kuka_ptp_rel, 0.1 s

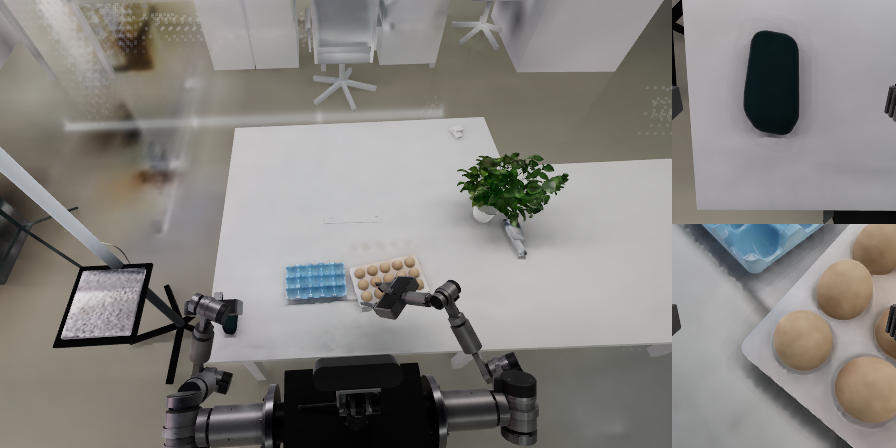R joints 127 -71 -116 -95 51 78 -15, 441 -118 101, 41 56 -72, 76 -65 -7, 92. L joints -109 -83 108 -133 -10 134 -23, 388 400 143, 28 1 -96, -1 -100 -1, 92. Camera -96 46 1393, 55 -3 -83, -6 -100 0

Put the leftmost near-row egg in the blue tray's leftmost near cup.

R: PTP_REL {A1 2.44, A2 0.14, A3 -1.99, A4 1.71, A5 1.32, A6 -0.08, A7 -1.22}
